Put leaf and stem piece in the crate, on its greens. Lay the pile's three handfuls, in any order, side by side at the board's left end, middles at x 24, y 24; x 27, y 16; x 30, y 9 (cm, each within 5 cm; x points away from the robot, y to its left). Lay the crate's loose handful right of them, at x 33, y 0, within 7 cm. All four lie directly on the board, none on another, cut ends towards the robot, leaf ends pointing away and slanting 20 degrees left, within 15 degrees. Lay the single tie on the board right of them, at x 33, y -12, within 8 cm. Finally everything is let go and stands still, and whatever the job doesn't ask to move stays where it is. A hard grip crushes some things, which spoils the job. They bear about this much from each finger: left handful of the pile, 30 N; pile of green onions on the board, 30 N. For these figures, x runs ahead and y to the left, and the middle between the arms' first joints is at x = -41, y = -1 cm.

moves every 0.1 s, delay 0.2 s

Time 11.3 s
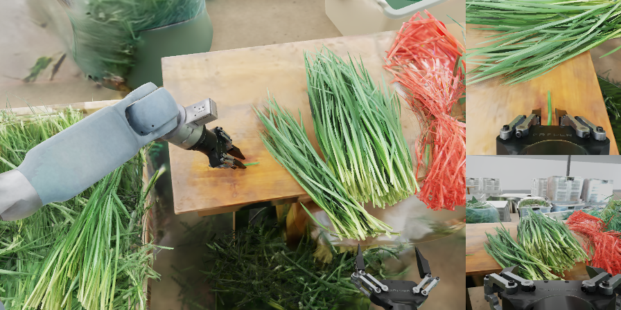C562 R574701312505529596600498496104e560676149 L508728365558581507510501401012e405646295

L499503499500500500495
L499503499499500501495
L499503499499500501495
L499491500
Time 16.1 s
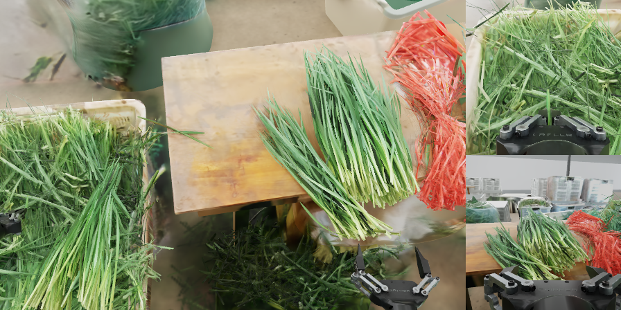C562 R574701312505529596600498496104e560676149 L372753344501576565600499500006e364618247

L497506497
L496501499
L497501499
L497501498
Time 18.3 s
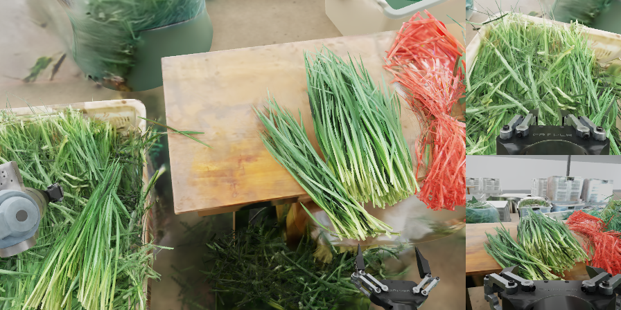C562 R574701312505529596600498496104e560676149 L401731352480584550591498541030e368626253

L565475529497482495500e543563548
L564479528497483495500e551552552
L563486527497485495500
L563489528497487496500
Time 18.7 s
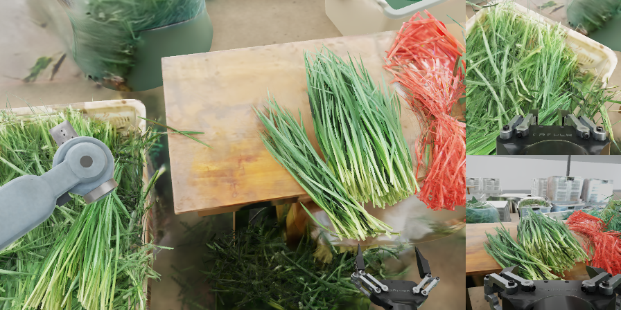C562 R574701312505529596600498496104e560676149 L428723360473589537576497565030e383644272

L558491528497488499500e544450574
L555490530498489501500
L555494529498489500500
L556499527498488499500
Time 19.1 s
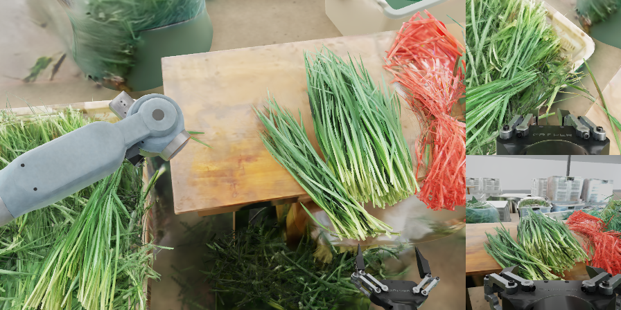C562 R574701312505529596600498496104e560676149 L455721369472592526563497578030e404639296

L550504524498489499500e562491530
L544507521498490499500
L530507516499492500500
L521505510499495500500
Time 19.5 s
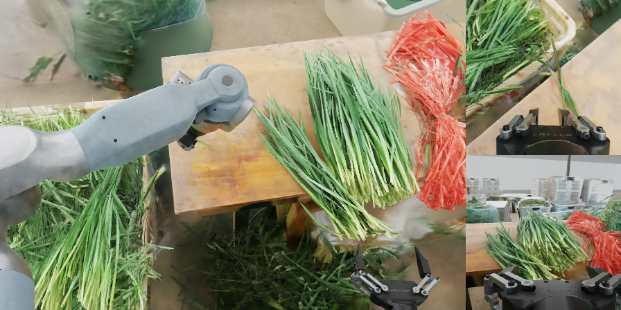C562 R574701312505529596600498496104e560676149 L478722377471594519551499586030e427634309

L508502505499497500500
L502500502
hold
hold
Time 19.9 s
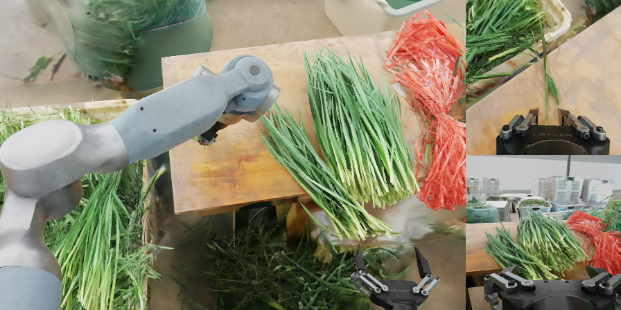C562 R574701312505529596600498496104e560676149 L483724379469594517547500588030e437635312

L502499500
L502499500
hold
hold
hold
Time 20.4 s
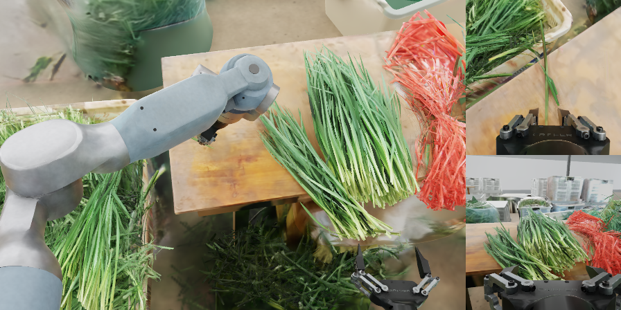C562 R574701312505529596600498496104e560676149 L483724380470594517547500588030e437635312

hold
L498502500500500499496
L496503501
L494505501
L495506500
L494506501500499500500
L493506501
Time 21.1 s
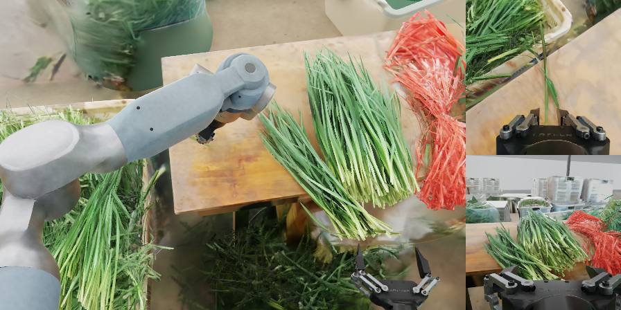C562 R574701312505529596600498496104e560676149 L482725380471594517547499588027e436635311

L496507500
L498509500
L499510500
L499510499
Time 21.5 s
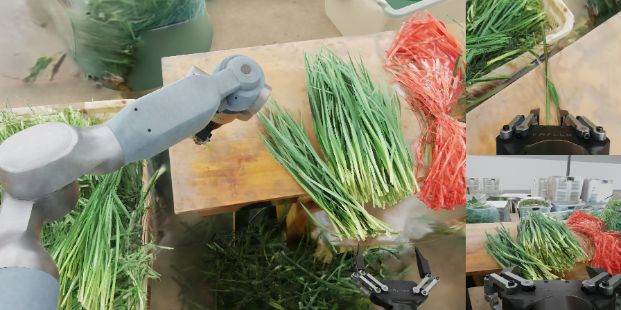C562 R574701312505529596600498496104e560676149 L480727381470594517546499589027e436636311

L499509499
L500500500
L500500500
hold
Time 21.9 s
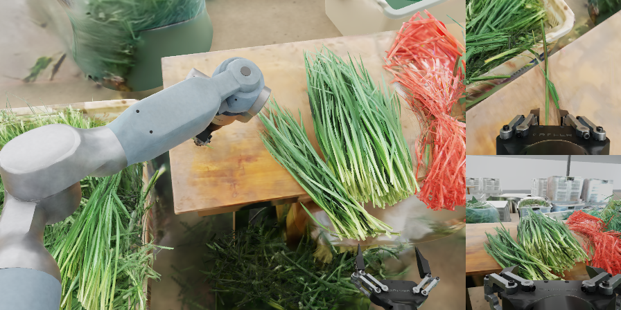C562 R574701312505529596600498496104e560676149 L480728381471594517546499589027e436637311

hold
L500502500500500500487
L500504500500500500487
L500504500500500500477
L499503499500500500484
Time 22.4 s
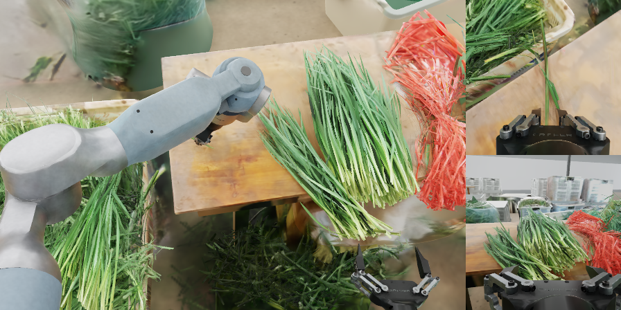C562 R574701312505529596600498496104e560676149 L480728381471594517546499589017e436637311

L499503499500500500493
L499502499500500500495
L499502499500500500495
L499502499500500500495
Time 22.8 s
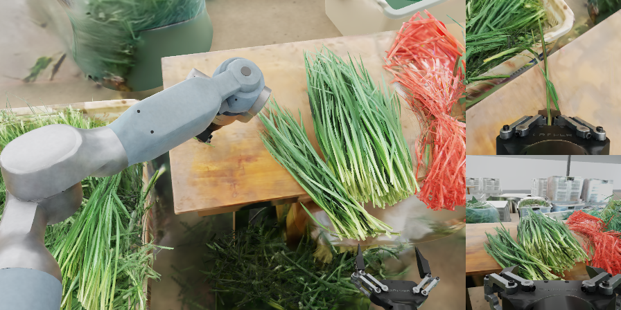C562 R574701312505529596600498496104e560676149 L480729381471594517546499589006e436636311

L499490499
L499478499
L501480501
L503490502
L501498500
hold
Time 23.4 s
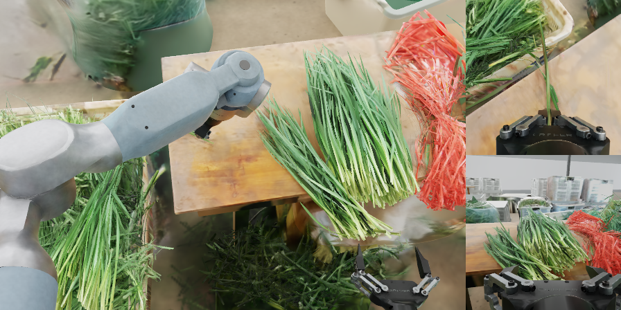C562 R574701312505529596600498496104e560676149 L480724381471594517546499589006e433634311

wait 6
L489499494500503500495
L477498488501506501495
L459497479502511502495
L451498471502515502495
L445498466502515503495
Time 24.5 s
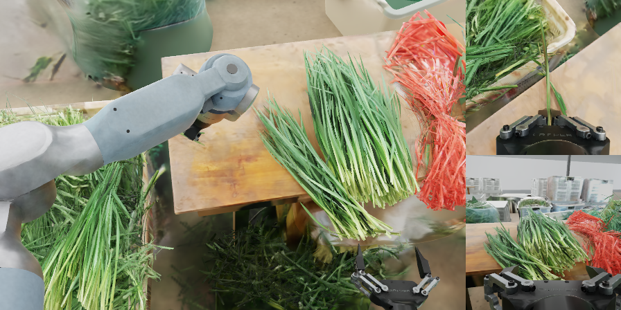C562 R574701312505529596600498496104e560676149 L470722377471594520553498585006e421633307

L448498465502516502495
L448498465502516502495
L446498466502515503495
L448499465501516502495
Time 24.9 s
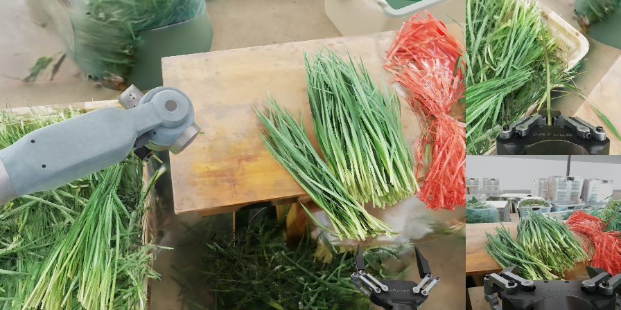C562 R574701312505529596600498496104e560676149 L446720366473592530569497572006e395628293

L447500465501516502495
L446506465502515503495
L447512465501515503495
L448521464500514502495
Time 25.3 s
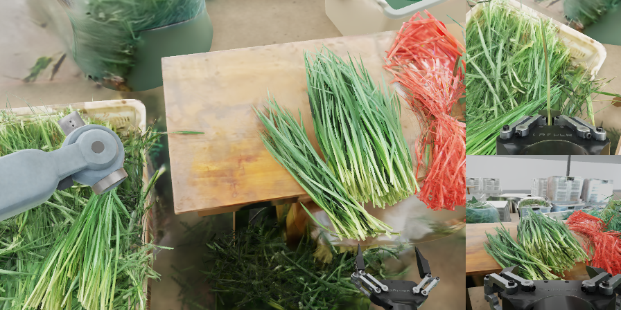C562 R574701312505529596600498496104e560676149 L423719354478589539584497555006e375621272

L448527466501512502495
L450536466500511502495
L452541467500511502495
L452543471500510503495
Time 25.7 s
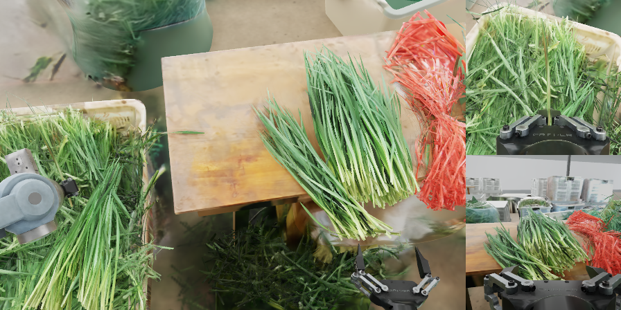C562 R574701312505529596600498496104e560676149 L403729343484587546593497537006e366614252

L453544471499510503495
L467543480499506502495
L475542485499502502495
L491534493
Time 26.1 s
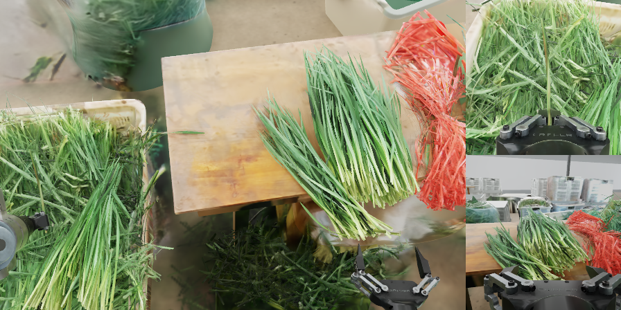C562 R574701312505529596600498496104e560676149 L386745334488586549597499525006e364612247

L493528495
L498515498
L498506497
L498502498
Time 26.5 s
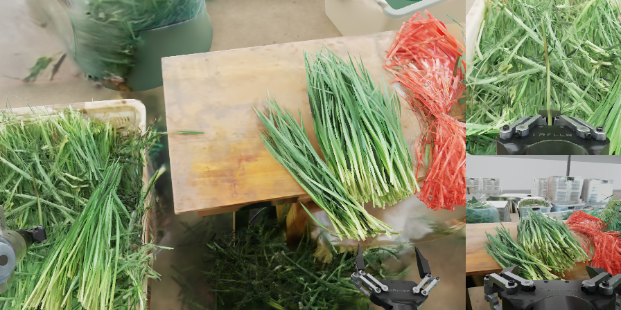C562 R574701312505529596600498496104e560676149 L385755333489586549597500523006e365615251

L498502498
L498502498
L498502498
L499502499
hold
